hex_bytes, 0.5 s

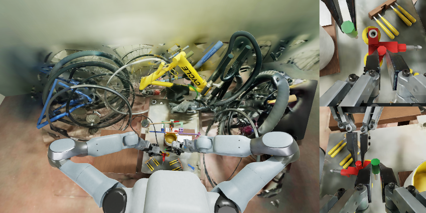R 37 1069 204, -73 68 3, 9 5 99, 11. L 6 1106 176, 66 72 -18, -27 0 -96, 11. Camera 1187, -1 89 46, 100 1 0

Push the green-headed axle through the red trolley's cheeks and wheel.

7918028508077FA81EFFF800800800800800800FFF
